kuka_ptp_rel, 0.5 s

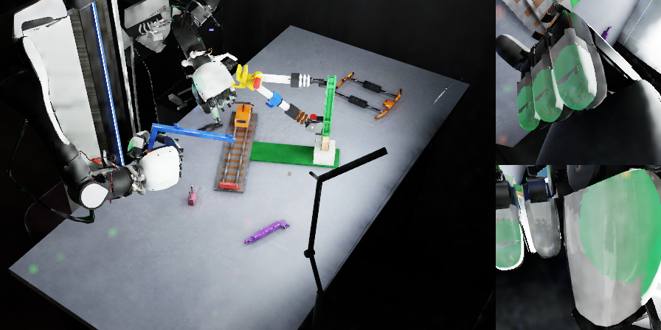R joints -68 -53 73 -37 73 41, 257 -161 158, -58 77 26, -71 -64 30, 12, tips 34 90 71, 35 53 75, 22 75 8, 38 73 -4, 53 71 -16. L joints 51 -69 21 -62 -71 138, 243 80 52, -12 -26 -96, 92 -40 0, 26, tips 27 -99 79, 26 -47 80, 19 -74 16, 36 -73 4, 52 -73 -7. Camera 999 -866 1044, -40 59 -70, 83 56 0

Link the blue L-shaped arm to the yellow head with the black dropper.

R: GRIP(0.0)
L: PTP_REL {A1 1.98, A2 -2.24, A3 1.89, A4 2.42, A5 -0.49, A6 0.98}
L: GRIP(32.1)
